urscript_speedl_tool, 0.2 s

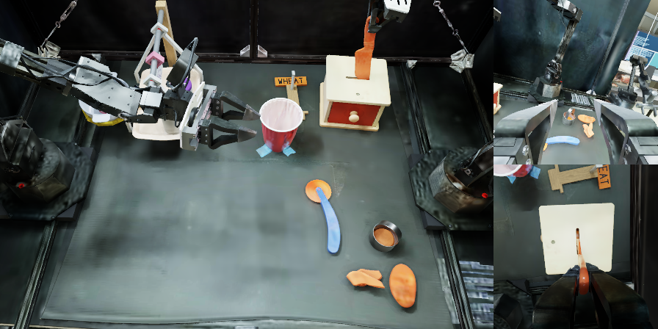R 264 548 680, -21 98 6, 13 -3 99, 4. L 10 530 406, 98 0 -18, -17 -29 -94, 45. Camera 812, 0 85 52, 100 0 0

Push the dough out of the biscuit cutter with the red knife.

speedl(in_tool([-0.038, 0.005, -0.025, 0.05, 0.39, 0.01]), a=5) # right
rq_move(255) # right
speedl(in_tool([0.000, 0.000, 0.000, 0.00, 0.00, 0.00]), a=5) # left
rq_move(74) # left
